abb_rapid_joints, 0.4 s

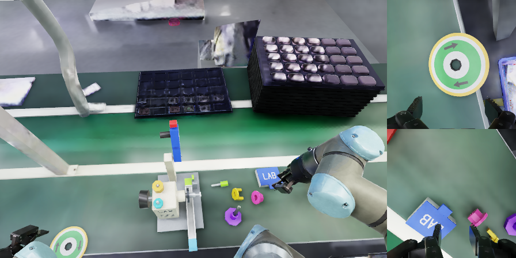R joints 49 -115 144 -115 -78 -87, 308 -273 105, 8 21 -97, -73 68 8, 42. L joints 138 -107 156 -150 -112 -27, 155 489 60, 38 -12 -92, -89 24 -39, 87. Camera 86 26 770, 56 -3 -83, -5 -100 0
T_ROB_R: MoveAbsJ [49.5,-115.3,144.2,-115.4,-77.8,-87.0], vmax, fine, tool0;
T_ROB_R: g_MoveTo 42.3;
T_ROB_L: MoveAbsJ [138.4,-106.6,156.2,-150.4,-111.7,-27.4], vmax, fine, tool0;
T_ROB_L: g_MoveTo 87.3;

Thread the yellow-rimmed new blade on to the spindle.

T_ROB_R: MoveAbsJ [45.8,-113.2,140.0,-103.7,-75.1,-60.2], vmax, fine, tool0;
T_ROB_R: g_MoveTo 41.5;
T_ROB_L: MoveAbsJ [172.4,-81.1,154.3,-152.6,-140.8,14.4], vmax, fine, tool0;
T_ROB_L: g_MoveTo 30.1;
